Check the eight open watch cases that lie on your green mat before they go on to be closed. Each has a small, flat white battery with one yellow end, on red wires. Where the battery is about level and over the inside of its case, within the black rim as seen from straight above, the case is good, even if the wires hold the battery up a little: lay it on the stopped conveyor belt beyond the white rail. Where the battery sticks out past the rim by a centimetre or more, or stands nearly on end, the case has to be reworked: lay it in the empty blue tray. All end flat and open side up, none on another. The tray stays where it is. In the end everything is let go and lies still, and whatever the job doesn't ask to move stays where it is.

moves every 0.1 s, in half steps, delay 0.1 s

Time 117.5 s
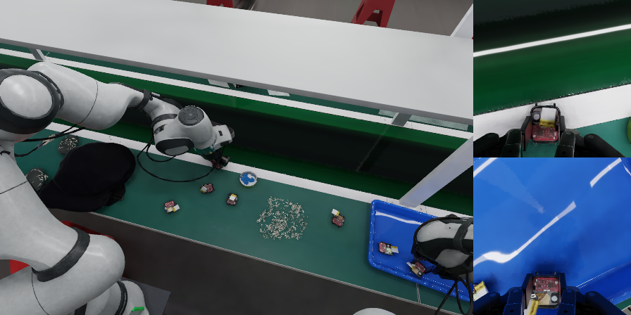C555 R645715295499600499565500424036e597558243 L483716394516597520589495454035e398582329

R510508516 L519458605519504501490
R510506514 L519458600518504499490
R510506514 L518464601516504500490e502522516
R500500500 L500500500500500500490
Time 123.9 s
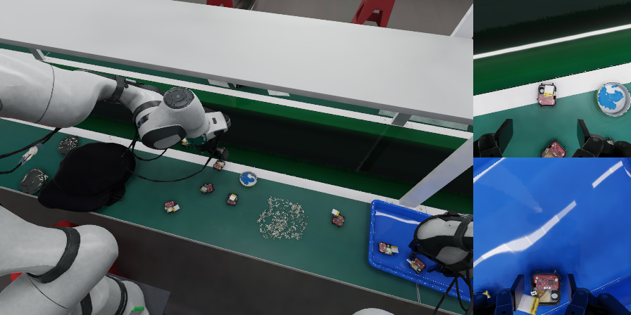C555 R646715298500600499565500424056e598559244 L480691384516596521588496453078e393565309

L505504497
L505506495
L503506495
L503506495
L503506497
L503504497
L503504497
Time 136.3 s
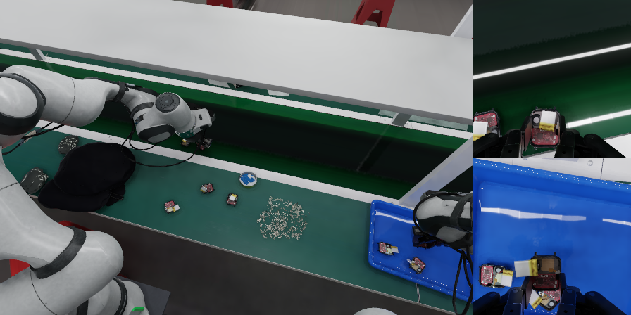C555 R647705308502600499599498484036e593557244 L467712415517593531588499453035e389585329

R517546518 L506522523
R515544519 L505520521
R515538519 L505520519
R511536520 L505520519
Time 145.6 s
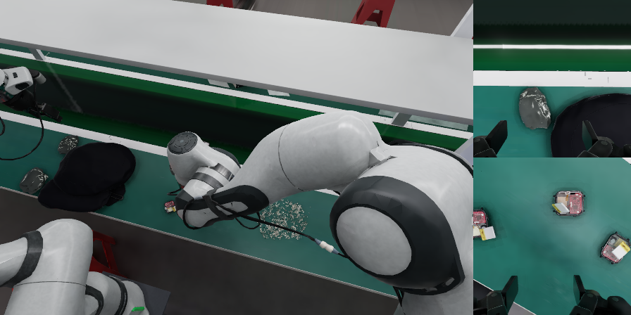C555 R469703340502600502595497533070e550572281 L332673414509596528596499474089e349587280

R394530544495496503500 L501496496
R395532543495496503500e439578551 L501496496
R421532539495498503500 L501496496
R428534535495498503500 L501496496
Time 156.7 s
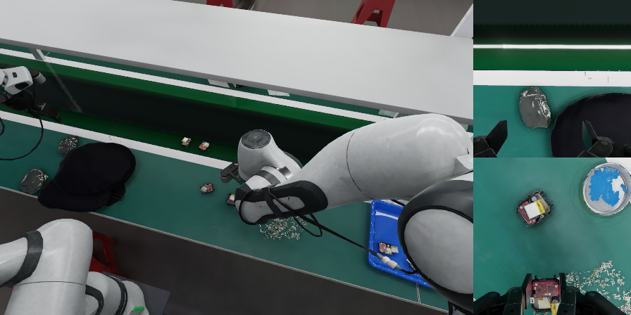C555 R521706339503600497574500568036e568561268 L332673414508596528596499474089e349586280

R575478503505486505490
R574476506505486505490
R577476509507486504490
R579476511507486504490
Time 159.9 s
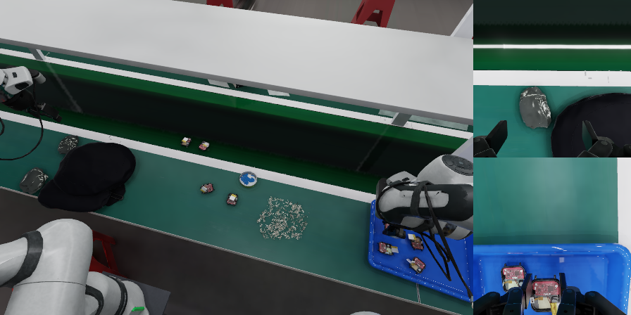C555 R625709323501600497533502594036e590558251 L332673414508596528596499474089e349586280

R522532552507496502490
R521526550506498500490
R521524548
R519522549
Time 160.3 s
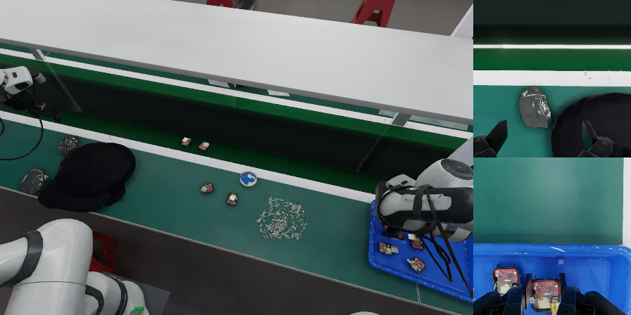C555 R626712323500600498532502595036e594560253 L332673414508596528596499474089e349586280

R516524547
R514522548
R514518546
R516512546
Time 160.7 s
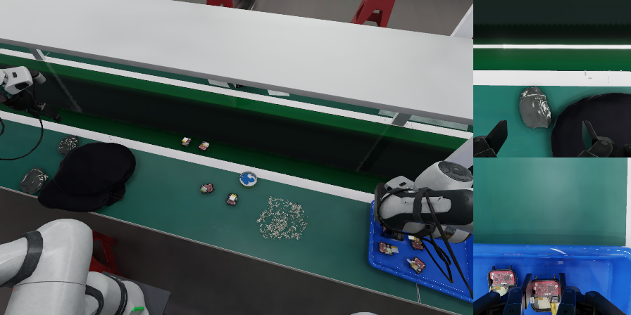C555 R626715323500600498532502595036e595561254 L332673414508596528596499474089e349586280

R516508546
R516506546
R516506546
R515506542
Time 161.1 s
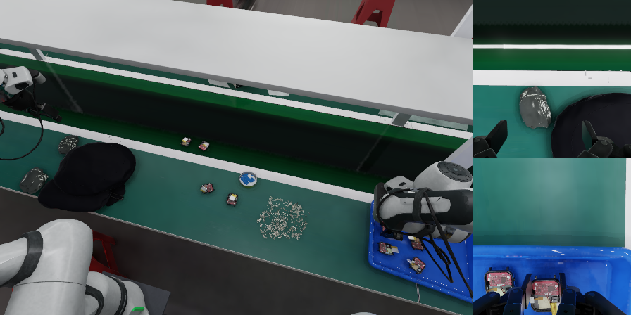C555 R626715325501600499532501595036e596562255 L332673414508596528596499474089e349586280

R512506530
R509504518
R506500507
hold
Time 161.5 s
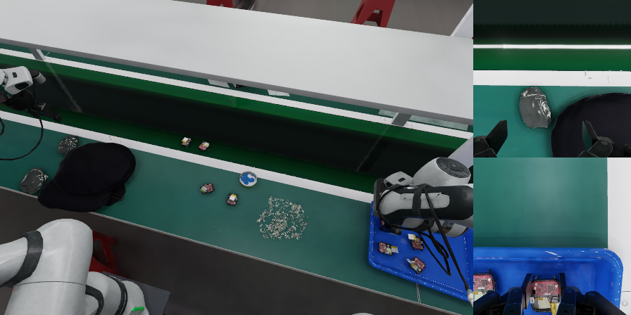C555 R628716330500600500532500595036e599564257 L332673414508596528596499474089e349586280

R499494496
R499494494
R499494494
R499494494
R499494494
R499494494
R499494494
R499494494
R499494494500500500520
R497494495500500500520
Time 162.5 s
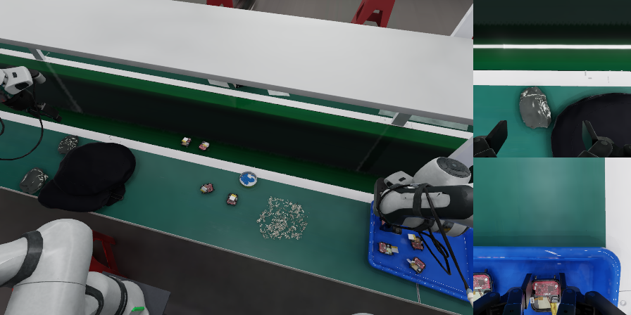C555 R628716330500600500532500595036e599564257 L332673414508596528596499474089e349586280

R497496495500500500520
R497498495500500500513
R497498497
hold
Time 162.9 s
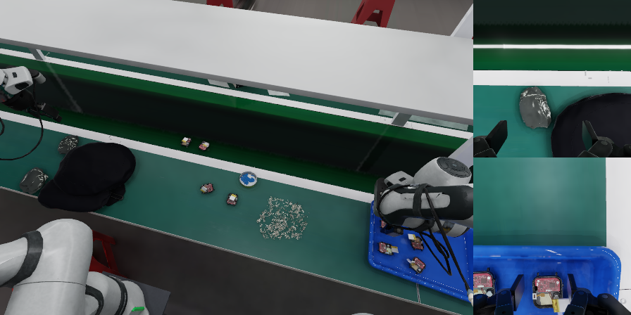C555 R628715329501600500532500595056e598563257 L332673414508596528596499474089e349586280

hold
hold
hold
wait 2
R498482500
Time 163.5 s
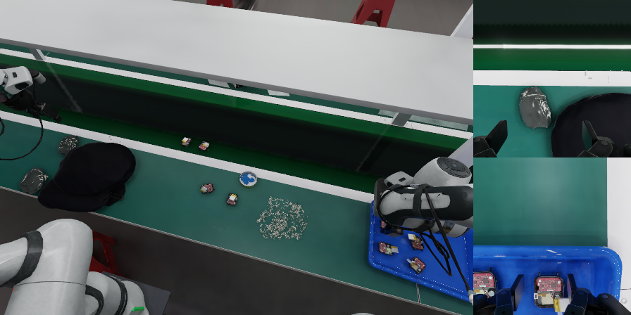C555 R628715329501600500532500595056e597563256 L332673414508596528596499474089e349586280

R494460501
R476442504499502502500
R457430501499504502500
R432438501497508503500
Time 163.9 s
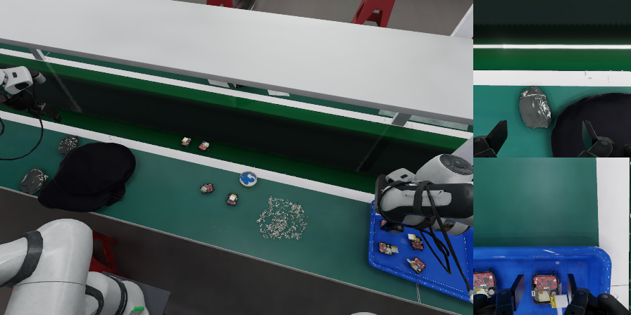C555 R626710331500600502534498594056e594561254 L332673414508596528596499474089e349586280

R417452499497514505500
R409470499497520505500
R405482501498524507500
R403490506500526506506
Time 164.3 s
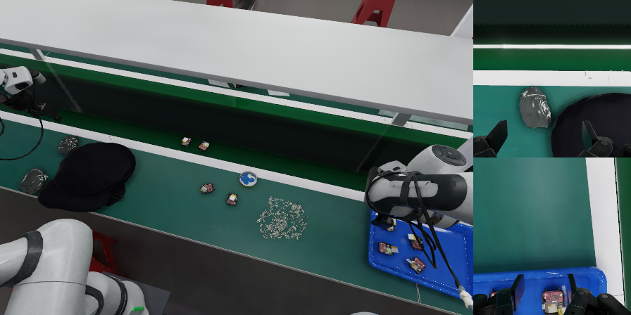C555 R614705332499600502541499591056e586557252 L332673414508596528596499474089e349586280

R402494513500528506506
R403496517501530506508
R404494518503532505500
R404494520506532507500
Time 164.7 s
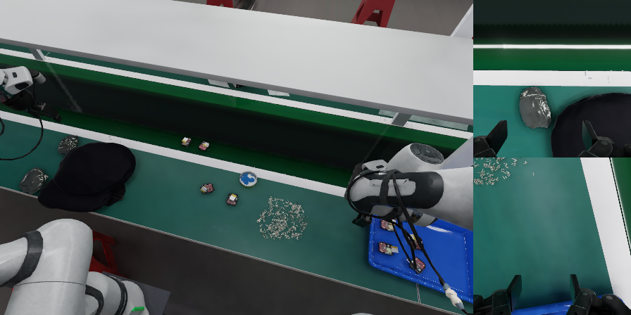C555 R599705333496600502554500584064e582556252 L332673414508596528596499474089e349586280

R404494520506532507500
R406494520505532505500
R406494520505534505500
R405492522507534504506
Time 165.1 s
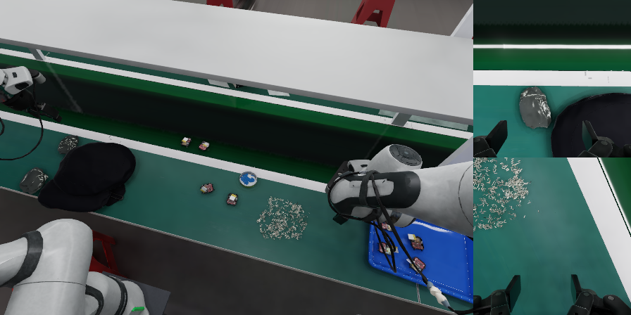C555 R585706335493600505567501575064e578555253 L332673414508596528596499474089e349586280

R405492522507534504506
R405492522507536504508
R405492522507536504500
R403492523507536504500
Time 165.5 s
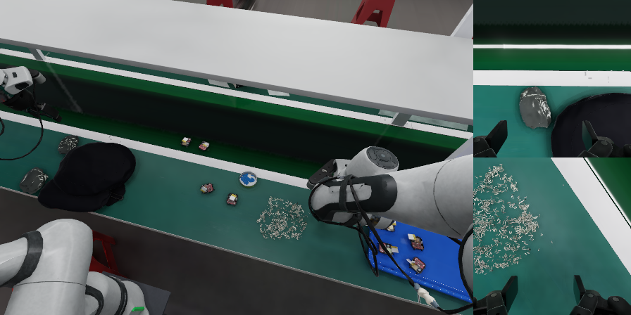C555 R571706338492599510579500562072e574555254 L332673414508596528596499474089e349586280

R403492523507536504500
R403494523509536504500
R405496522509534504500
R408498521509532502500
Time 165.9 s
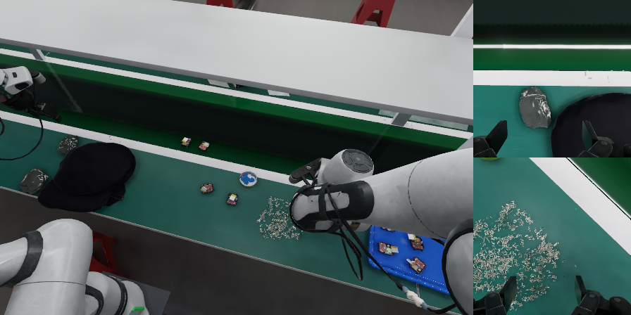C555 R556706340492599515589500545072e570555256 L332673414508596528596499474089e349586280

R411500523509532502500
R409502525507532502500
R406504526507532502500
R404506529507532502500
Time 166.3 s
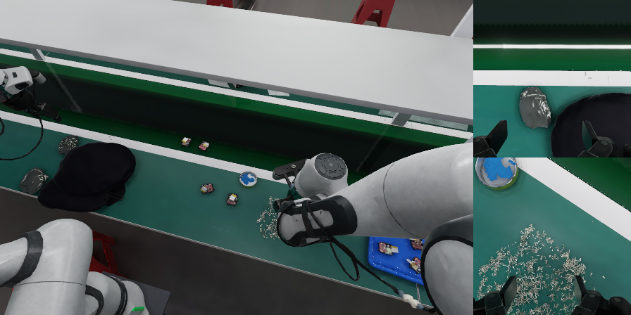C555 R543705341495598520596499529072e566555257 L332673414508596528596499474089e349586280

R403506533507532504500
R402508537507530502500
R403512539507528502500
R403516541506528500500
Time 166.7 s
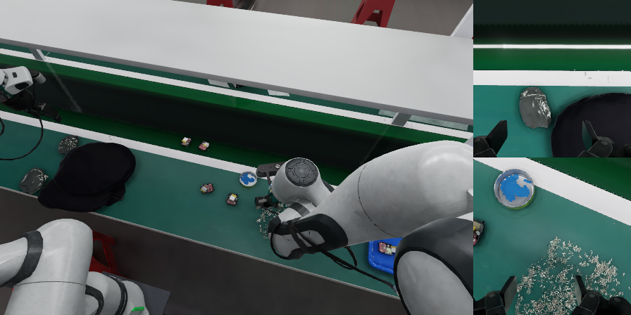C555 R529704343497597526599500513072e560556258 L332673414508596528596499474089e349586280

R405522541504528501500
R408524542504526499500
R414526543503526495500
R442524540502518493500
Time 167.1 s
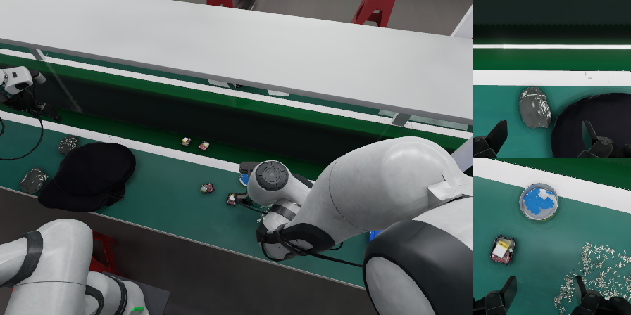C555 R514704345498596529600503498072e554557261 L332673414508596528596499474089e349586280

R448524538502514493500
R458522538502512493500
R459522535502512491500
R463522534502510491500
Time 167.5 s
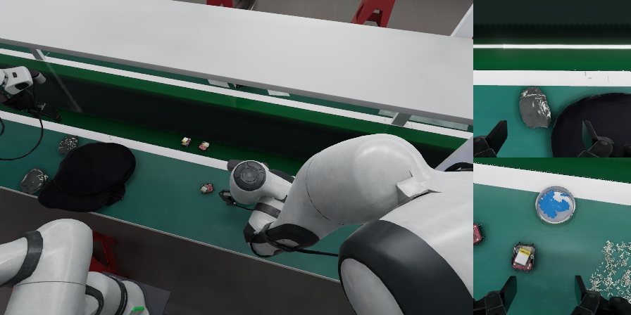C555 R505704347500595530599503489072e549559263 L332673414508596528596499474089e349586280

R467520531502508491500
R473520532502508491500
R479520530502506491500
R483520529502506491500
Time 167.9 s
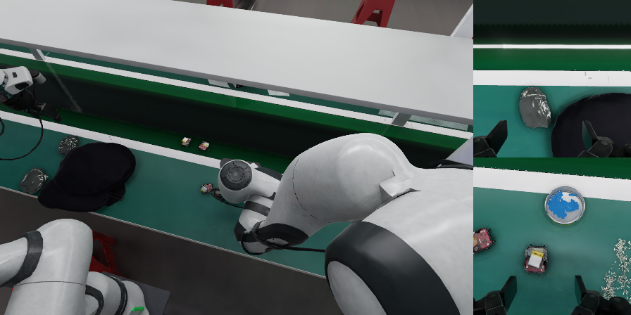C555 R501705347502595531599503486072e547560264 L332673414508596528596499474089e349586280

R483520529502504491500
R482520527502504491500
R484520527502504491500
R490520525500502492500
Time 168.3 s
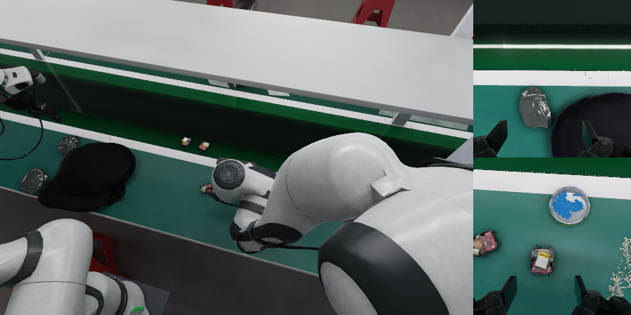C555 R498705348503595531599503483072e546561265 L332673414508596528596499474089e349586280

R494520526500500492500
R498520525500500492500e473516517
R500520523500500494500e473516515
R497518521500500494500
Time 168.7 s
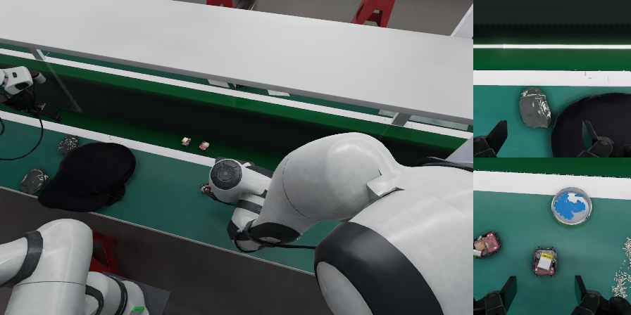C555 R499705349504595531599502483072e545561265 L332673414508596528596499474089e349586280

R495518520
R492518517
R495514514
R500508508
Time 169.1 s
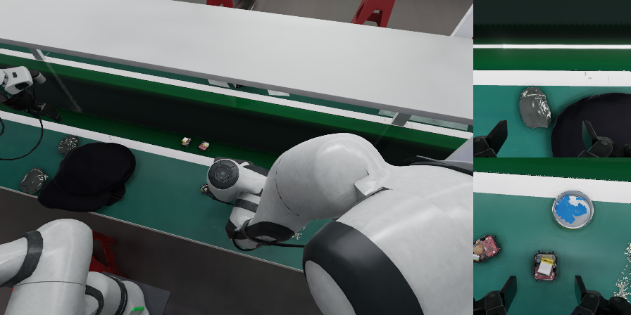C555 R498707351505595532599500483072e543563266 L332673414508596528596499474089e349586280

hold
R504496499
R503494497
R503494495
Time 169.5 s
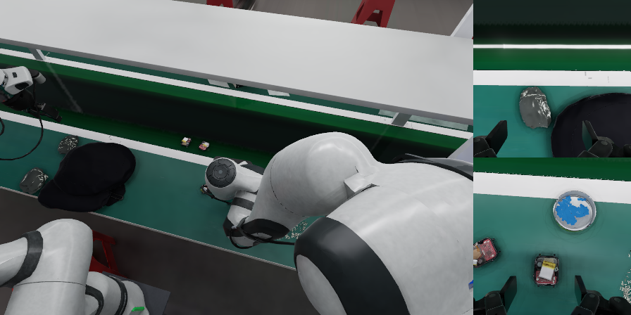C555 R497708352506595531598500483072e542564267 L332673414508596528596499474089e349586280

R503494495
R503494495
R503494495
R503494495
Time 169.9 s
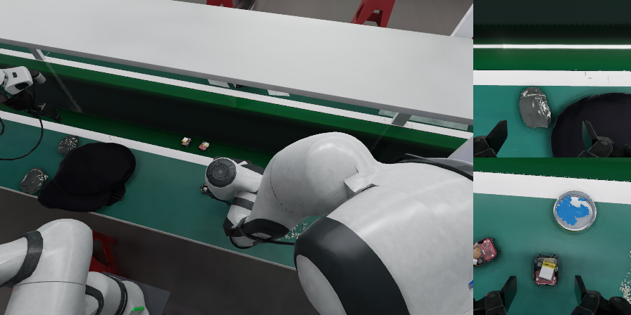C555 R497708352506595531599500483072e542564267 L332673414508596528596499474089e349586280

R503494495
R503494495
R502508501500504500500
R502522508500508500500
R501528510500510500500
R497536511500510500500
R493542512500506500500
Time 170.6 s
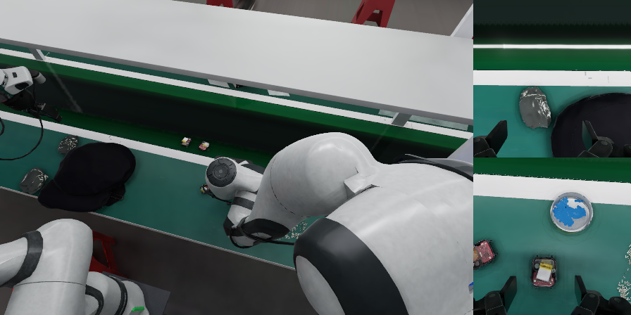C555 R499708352507595531598499481072e541564267 L332673414508596528596499474089e349586280

R491544515
R490544519
R488538519
R487538520
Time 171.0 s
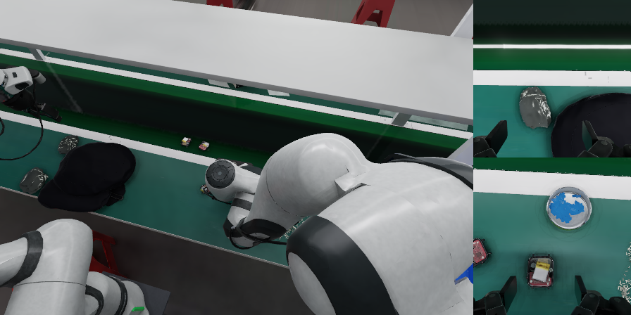C555 R499712352509595530598498480072e539565269 L332673414508596528596499474089e349586280

R486538518
R486538518
R486532518
R486528518
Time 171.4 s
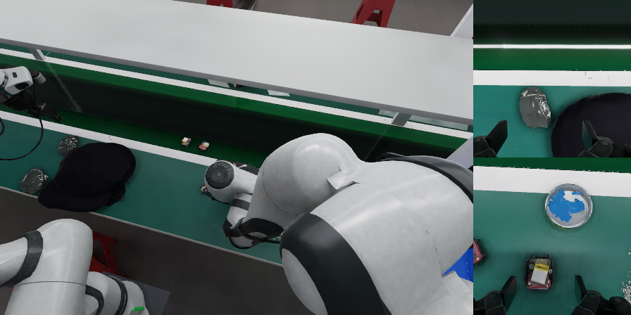C555 R499714352509595529598497479072e539566270 L332673414508596528596499474089e349586280

R486524518
R486522518503500505500
R486522516503500505500
R489520515
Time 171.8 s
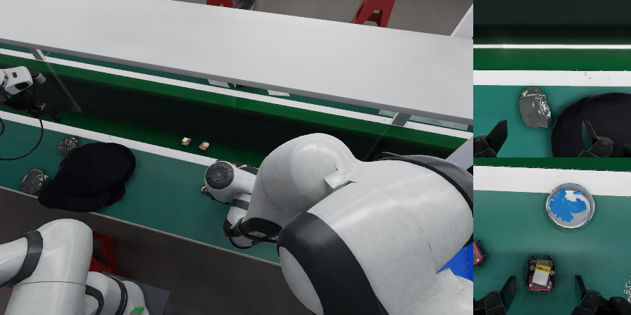C555 R498714353508595530598498479072e538567271 L332673414508596528596499474089e349586280

R493516512
R498510507
R499502504
R502496501
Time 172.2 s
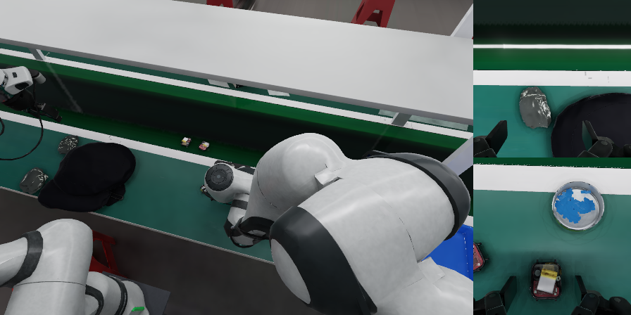C555 R497717354507595531598499479072e537569273 L332673414508596528596499474089e349586280

R504492499
R503494497
R501494496
R500494494
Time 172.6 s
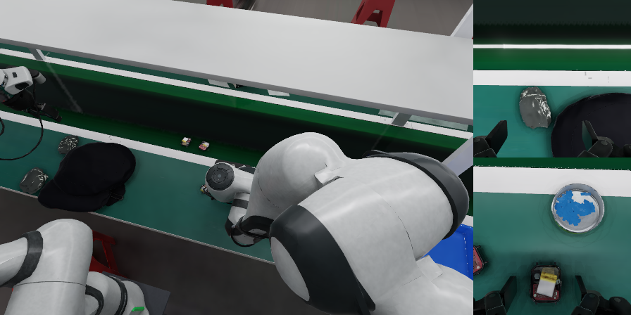C555 R498717355507595531598500479072e537570274 L332673414508596528596499474089e349586280

R500494494
R500494494
R501494496
R503494495
R503494495
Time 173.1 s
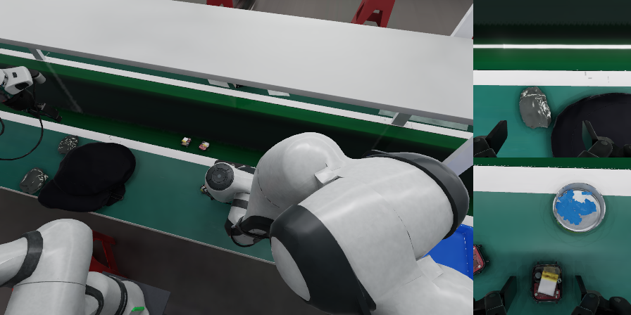C555 R497717355507595531598500479072e537570274 L332673414508596528596499474089e349586280

R505496495
R505498495
R504500493
R504500493
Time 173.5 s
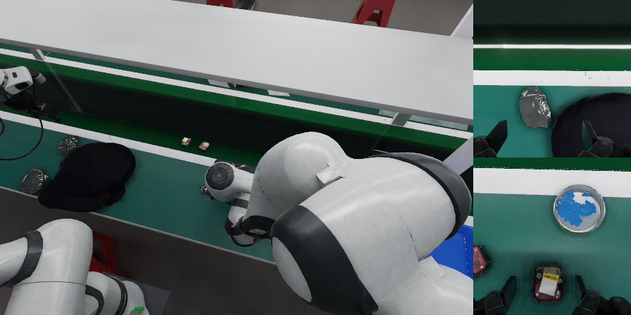C555 R497717355507595531598500479072e537569273 L332673414508596528596499474089e349586280

R505500495
R503498497
hold
hold
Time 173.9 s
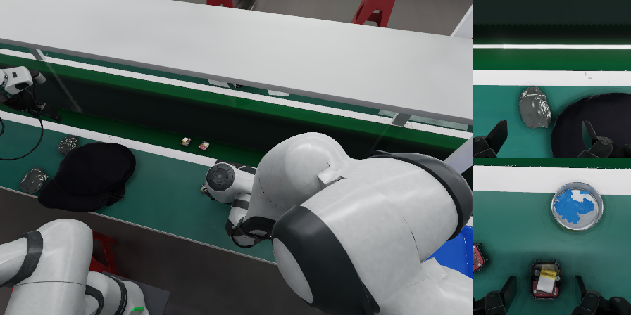C555 R498717354507595531598500479072e537569273 L332673414508596528596499474089e349586280

hold
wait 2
R500502502500500498460
R500502502500500498460
R499500502500500500460
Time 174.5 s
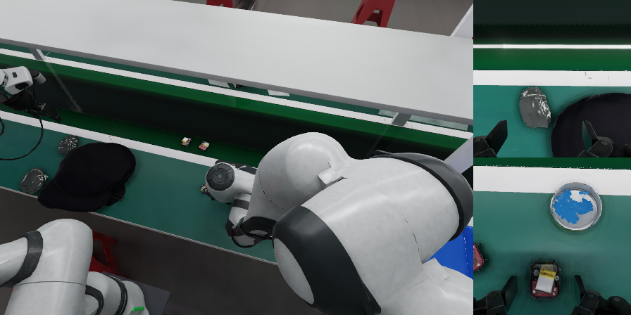C555 R498717354507595531598499479054e537569273 L332673414508596528596499474089e349586280

R497500503500500500460
R497500503500500500462
R497500503500500500464
R499500502500500500464
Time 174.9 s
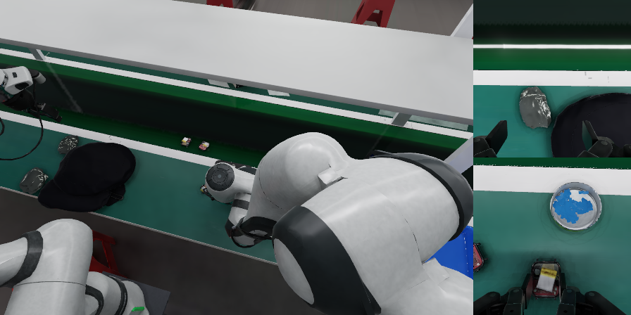C555 R498717354507595531598499479036e538569273 L332673414508596528596499474089e349586280

R499500502500500500464
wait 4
R499480504
R499460504
R497438513
R497424521
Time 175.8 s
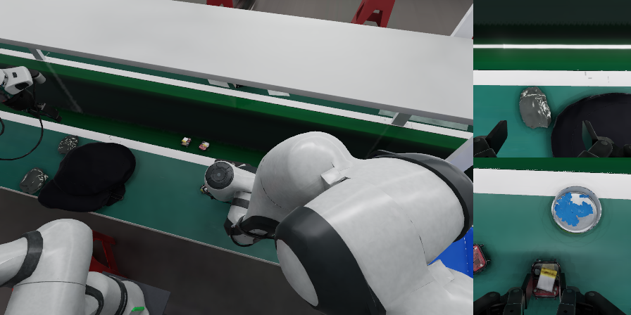C555 R498713355508595531598499479036e539567271 L332673414508596528596499474089e349586280

R495428538
R495440553500500502490
R493462568
R489484579500498502490
